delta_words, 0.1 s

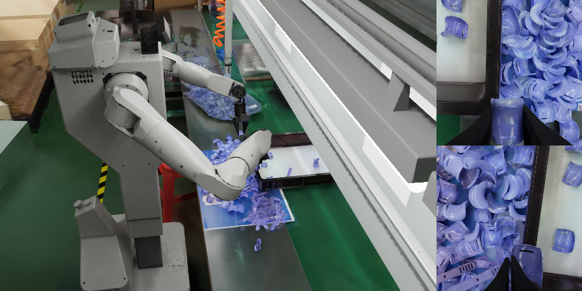R 158 1186 1576, -11 93 36, 96 1 27, 3. L 118 1194 1858, 6 92 -38, -98 -1 -18, 27. Camera 1304, 0 56 83, 100 0 0

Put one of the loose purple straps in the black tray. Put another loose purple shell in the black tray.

R right 17 up 1 away 12 tipright 1 close 3 L right 34 up 2 near 10 tipright 1 close 15
